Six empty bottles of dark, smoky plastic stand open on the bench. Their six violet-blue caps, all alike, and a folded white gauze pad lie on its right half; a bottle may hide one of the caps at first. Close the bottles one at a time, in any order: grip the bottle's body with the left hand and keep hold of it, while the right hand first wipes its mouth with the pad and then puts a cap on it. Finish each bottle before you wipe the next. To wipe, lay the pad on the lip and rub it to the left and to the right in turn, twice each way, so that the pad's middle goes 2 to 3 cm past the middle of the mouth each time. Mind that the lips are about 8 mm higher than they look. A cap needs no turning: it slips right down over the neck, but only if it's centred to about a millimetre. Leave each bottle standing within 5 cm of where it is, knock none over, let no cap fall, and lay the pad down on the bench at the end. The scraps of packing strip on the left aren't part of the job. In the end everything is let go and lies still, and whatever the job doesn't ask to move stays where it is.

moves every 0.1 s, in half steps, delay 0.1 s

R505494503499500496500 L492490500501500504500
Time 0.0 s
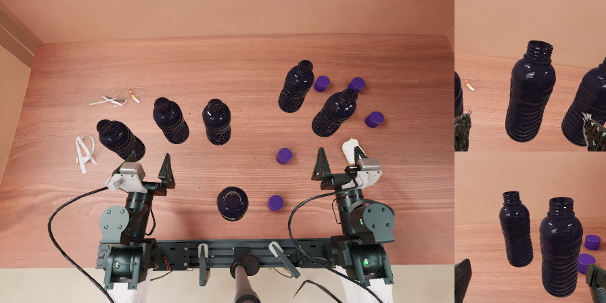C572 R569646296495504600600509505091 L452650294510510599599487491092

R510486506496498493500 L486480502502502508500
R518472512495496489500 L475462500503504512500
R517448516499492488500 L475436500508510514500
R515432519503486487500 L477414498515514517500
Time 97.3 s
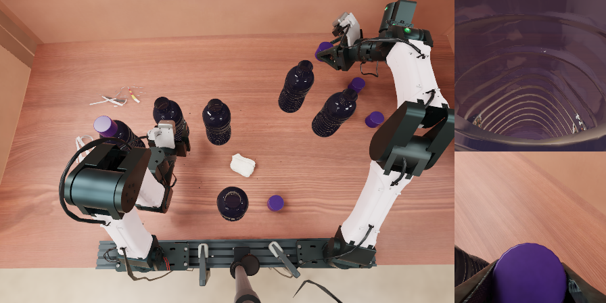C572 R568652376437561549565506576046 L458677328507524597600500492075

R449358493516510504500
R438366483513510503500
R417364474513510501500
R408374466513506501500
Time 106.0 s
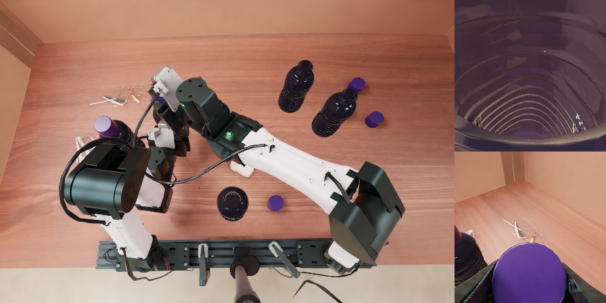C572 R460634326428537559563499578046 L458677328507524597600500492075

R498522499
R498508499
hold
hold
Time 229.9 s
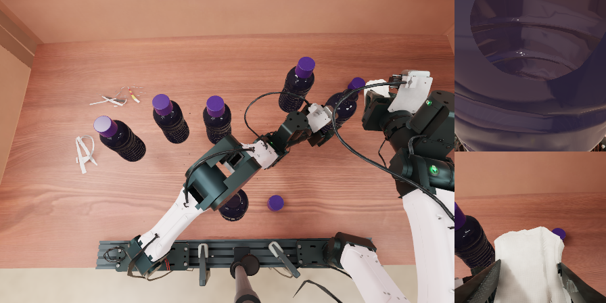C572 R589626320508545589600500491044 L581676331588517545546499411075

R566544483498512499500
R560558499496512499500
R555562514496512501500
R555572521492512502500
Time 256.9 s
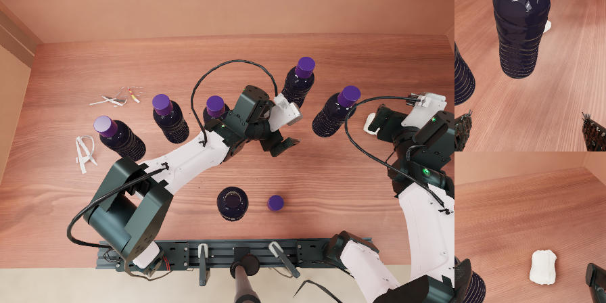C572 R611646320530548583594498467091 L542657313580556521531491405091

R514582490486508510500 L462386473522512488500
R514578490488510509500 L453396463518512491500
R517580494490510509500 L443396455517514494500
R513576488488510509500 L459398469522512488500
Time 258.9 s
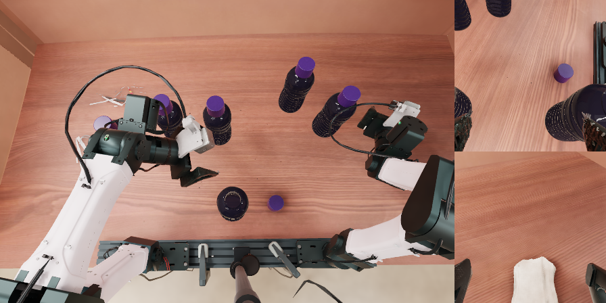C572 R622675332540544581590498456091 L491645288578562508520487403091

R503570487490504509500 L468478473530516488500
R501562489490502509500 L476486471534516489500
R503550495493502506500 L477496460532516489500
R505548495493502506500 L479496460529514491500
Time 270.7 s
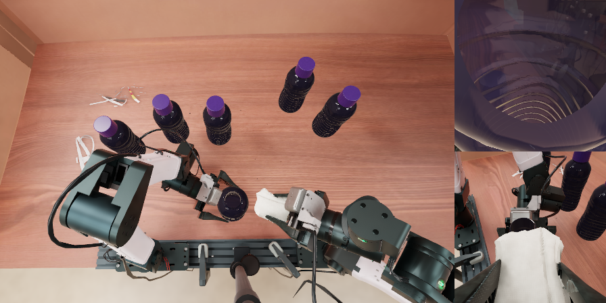C572 R523630259420547536541500591044 L505675264589524462461499408091

R500516500
R500512500
R500508500
hold
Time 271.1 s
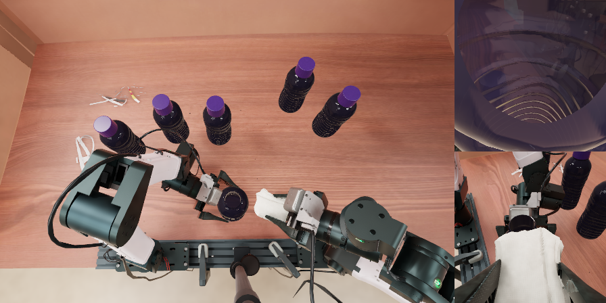C572 R523632259420548536541500591044 L505675264589524462461499408091

hold
hold
hold
R473504509 L500500500500500500495
R447506518499500498500 L500502500500500500495
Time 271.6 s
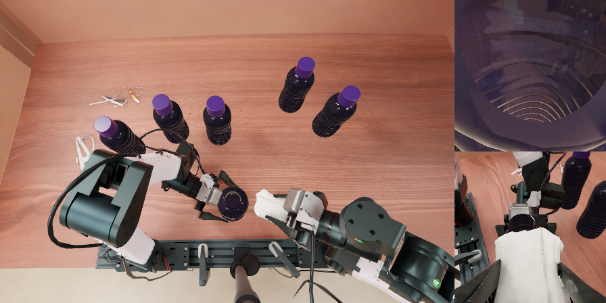C572 R522631260419545537541500591044 L505675264589524462461500408089

R430510524497502495500 L500500500500500500490
R427512529496504493500 L500500500500500500490
R443522527497506495500 L500500500500500500490
R456532522498506494500 L500502500500500500490
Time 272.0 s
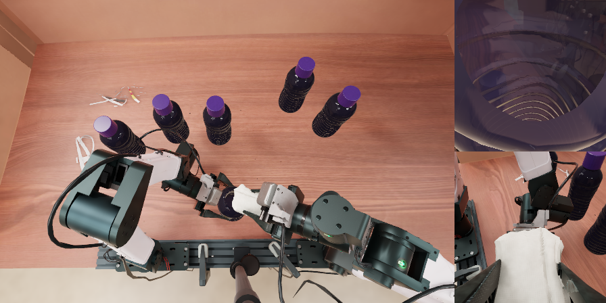C572 R509633263419547535539500592044 L505675264589524462461499408077

R475536515498504494500 L500502500500500500490
R487542507498504494500 L500500500500500500490
R495534505 L500504500500500500495
R499528502 L500506500500500500495
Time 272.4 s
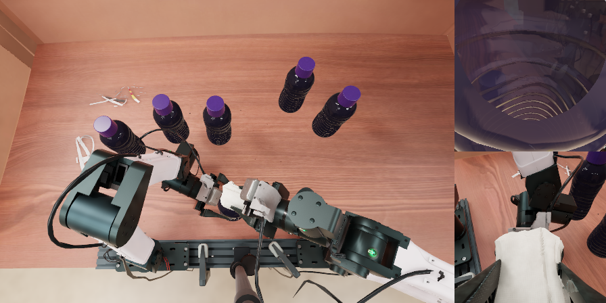C572 R505639265420549536541499591044 L505675264589524462461499408076

R495516503 L500506500500500500495
R490512503 L500506500498500501505
R476502502499500498500 L500506500
R466490503501500502500 L500506500
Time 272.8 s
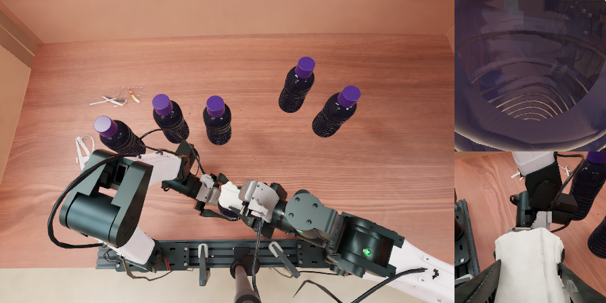C572 R504639265420547536541499591044 L505675264589524462461499408076

R459492502 L500506500
R459492502 L500504500
R466490503 L500504500
R474490503 L500504500
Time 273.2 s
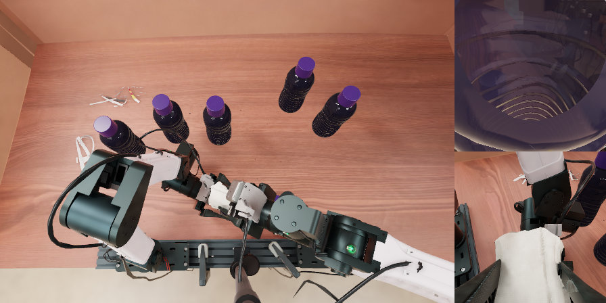C572 R498639265419547536540499591044 L505675264589524462461499408076

R495500503497500497500 L500504500
R515514502496500493500 L500504500
R535514501497498495500 L500504500
R554516500497498495500 L500504500
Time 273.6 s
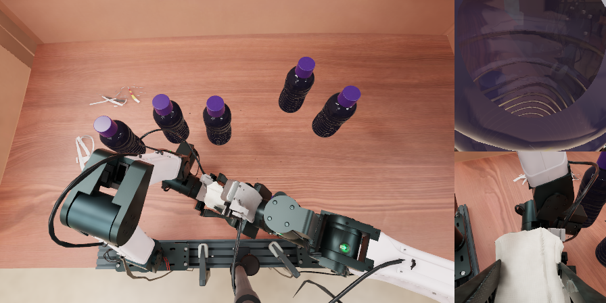C572 R497639265420548536541499591044 L505675264590523462461499408076

R562516500498498494500 L500504500
R562520500498498492500 L500504500
R548522500498496492500 L498504499
R535522499498496492500 L498504499
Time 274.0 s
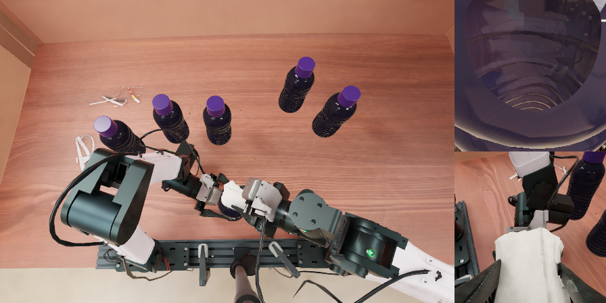C572 R508638265420547538543500590044 L505675264590523462461499408076

R510514497498496494500 L500504500
R489504497 L500504500
R465498499501498498500 L498504499
R446488500 L498504499
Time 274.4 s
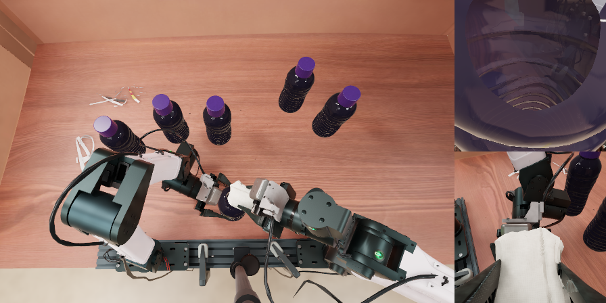C572 R508639265420547537542500591044 L505675264590523462461499408076

R440488501 L500504500
R438490502 L500504500
R452492504 L498504501
R464494505 L498504499
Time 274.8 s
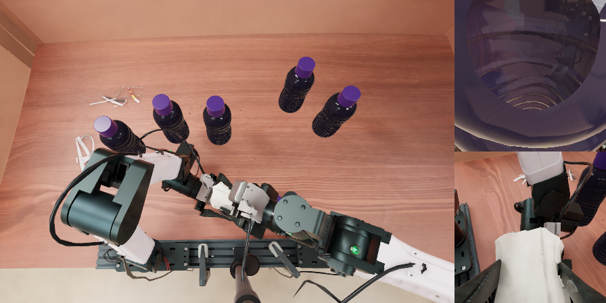C572 R498639265420548536540499592044 L505675264590523462461499408076

R493502504497502497500 L500504500
R515514502497500495500 L500504500
R537514501497498495500 L498504501
R554516500497498495500 L498504499
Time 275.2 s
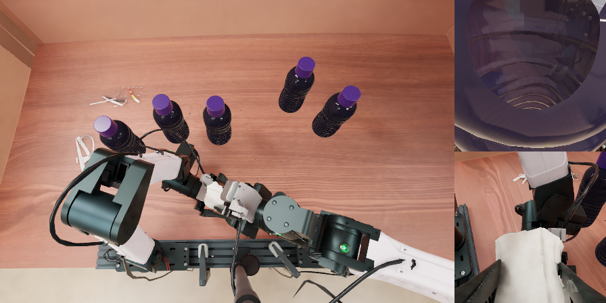C572 R498639265420548536541500591044 L505675264590523462461499408076

R561518503498498494500
R562520500498498492500
R549522500498496492500
R536522497498494492500
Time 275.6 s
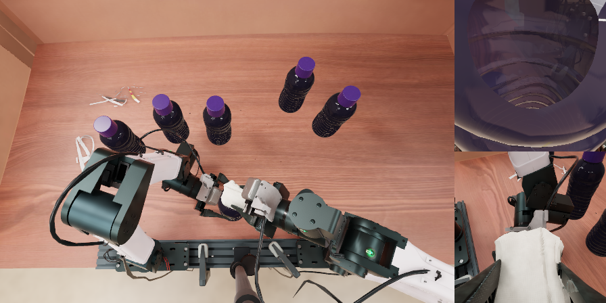C572 R508638265420547538543500590044 L505675264590523462461499408076

R518490497501494496500
R506458498501494498500
R522438490
R541422483503496505500
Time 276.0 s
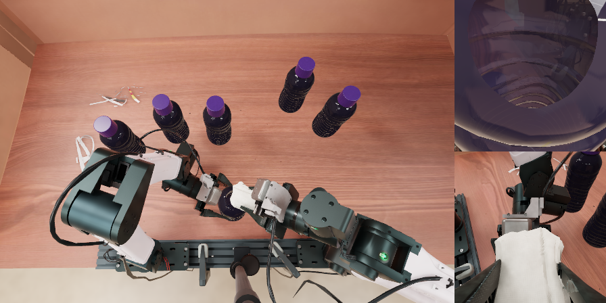C572 R512638264422551536542500591044 L505675264590523462461499408076

R539432484506496507500
R541438483507496511500
R549454481506496509500
R538484513505506503500
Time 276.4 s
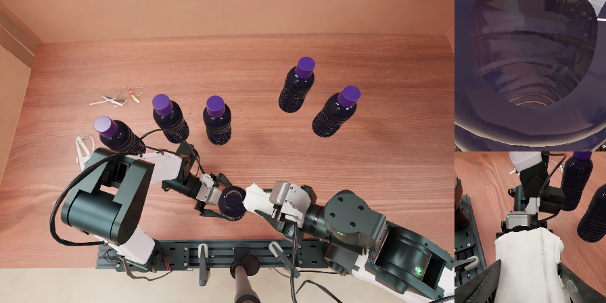C572 R521633262422550537543501590044 L505675264590523462461499408076

R522494544505512505500
R508510556502514501500
R499534560499514496500
R493548562496512493500
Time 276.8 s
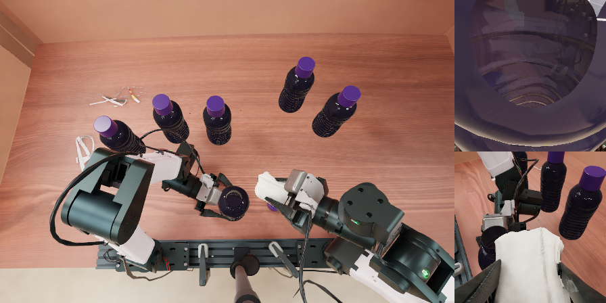C572 R523632271425546547553500585044 L505675264590522462461499408076

R493552570494516493500
R496540549494512493500
R499540550494512493500
R500538562499516496500
